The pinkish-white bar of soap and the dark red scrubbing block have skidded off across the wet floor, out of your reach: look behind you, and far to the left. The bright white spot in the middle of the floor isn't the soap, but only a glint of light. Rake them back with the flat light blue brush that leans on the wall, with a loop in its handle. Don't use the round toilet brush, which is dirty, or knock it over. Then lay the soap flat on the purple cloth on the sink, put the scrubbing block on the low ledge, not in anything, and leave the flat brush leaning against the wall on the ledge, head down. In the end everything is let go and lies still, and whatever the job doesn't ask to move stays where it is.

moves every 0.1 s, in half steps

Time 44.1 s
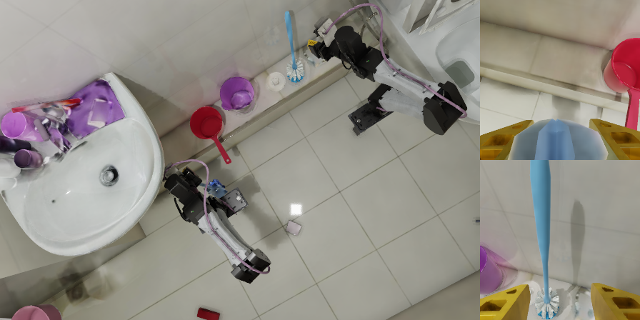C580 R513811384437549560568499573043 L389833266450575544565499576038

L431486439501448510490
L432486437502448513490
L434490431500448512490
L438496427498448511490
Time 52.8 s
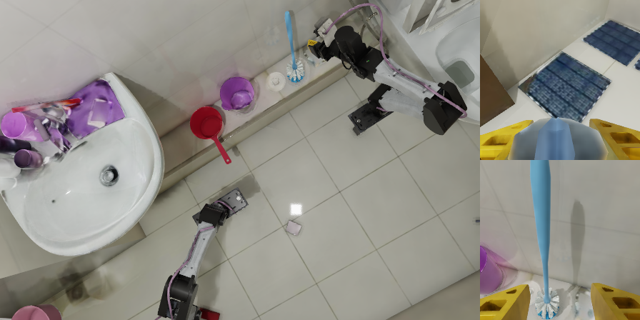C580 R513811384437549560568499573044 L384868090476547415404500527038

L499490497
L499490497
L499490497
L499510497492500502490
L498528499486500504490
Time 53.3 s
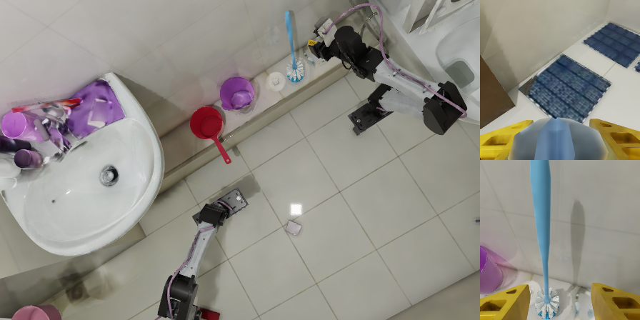C580 R513811384437549560568499573044 L384867090476546415404500527038

L500548500489500503490
L501574505
L502582508
L501572505
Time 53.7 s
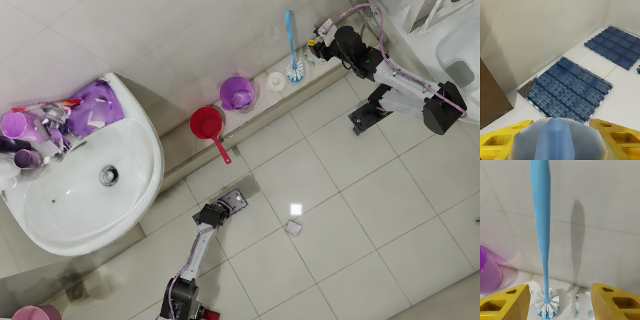C580 R513811384437549560568499573044 L384874090475542413404500527038

L501562503
L500560500
L504558514505500499490
L507554527508500498490
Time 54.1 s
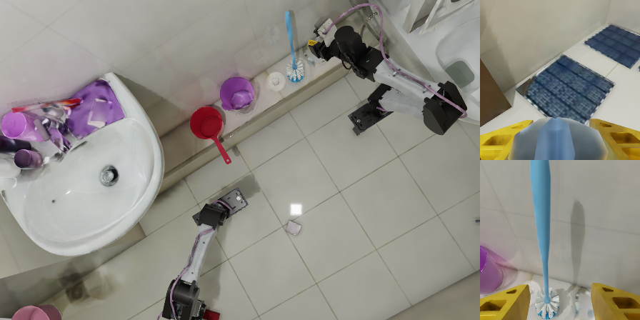C580 R513811384437549560568499573044 L384879089475541412404500527038

L514542555515500495490
L523536580519500495490
L527528597523500493490
L525498589516500496490
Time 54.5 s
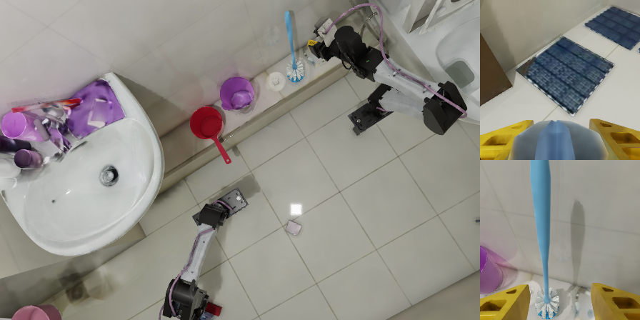C580 R513811384437549560568499573044 L387885100476549416404500527038

L516492563513500498490
L517496566511500497490
L519498571511500497490
L516496563511500497490
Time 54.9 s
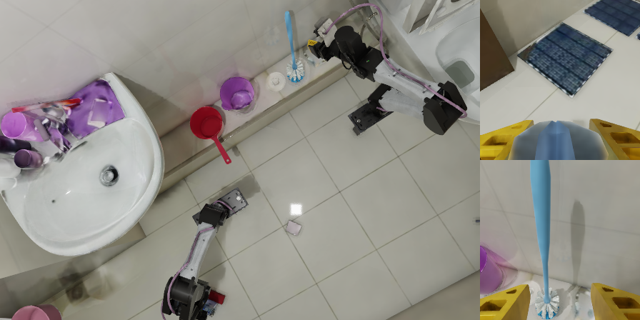C580 R513811384437549560568499573044 L391884113477555420404500527038

L517498566511500497490
L519498571511500497490
L516498563511500497490
L518502568514500496490
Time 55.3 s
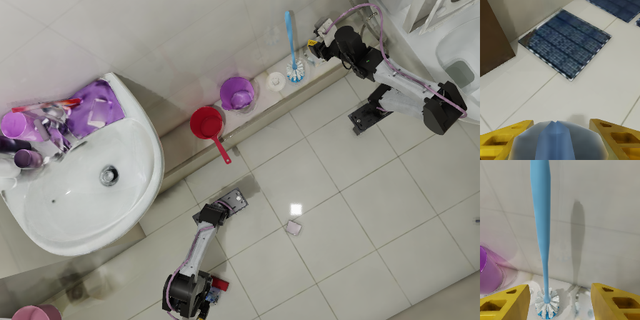C580 R513811384437549560568499573044 L394883123478559423404500527038

L518504573515500495490
L515504565514500496490
L515510562514500496490
L514510559514500496490
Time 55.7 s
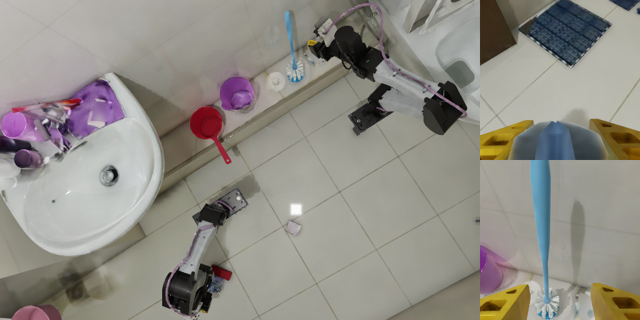C580 R513811384437549560568499573044 L397883132479564426404500527038

L515510562514500496490
L514510559514500496490
L508484535510500499490
L501458514507500500490
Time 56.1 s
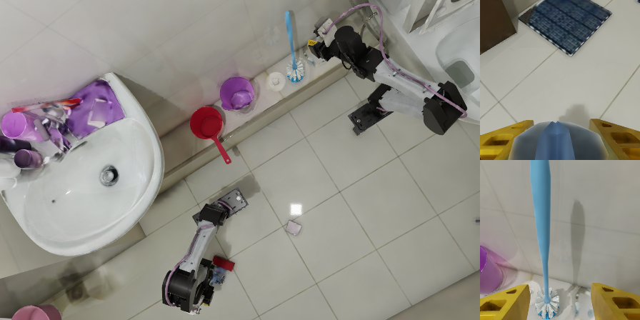C580 R513811384437549560568499573044 L398882138480566428404500526038

L490432506505504499490
L482424508505506499490
L468452544515512495490
L457484577524518491490
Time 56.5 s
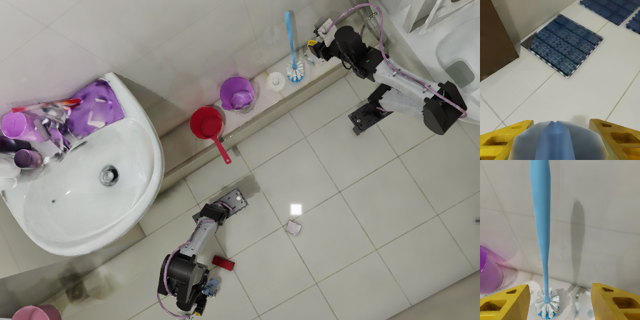C580 R513811384437549560568499573044 L395865134477560423404500528038

L452508597530522488490
L472524583529516489490
L476522581527516490490
L474518584525518489490
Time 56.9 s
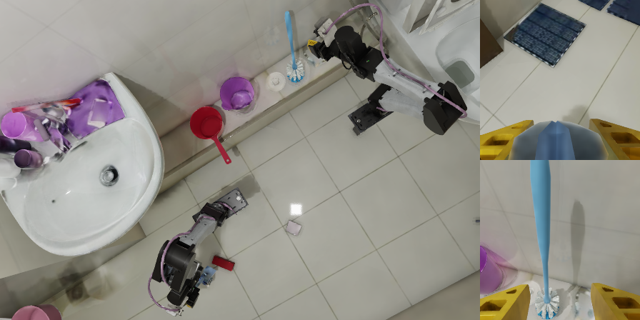C580 R513811384437549560568499573044 L387862145471566431408500539038

L463512599523522488490
L469514584519518491490
L477516584519518491490
L483520589521516487490
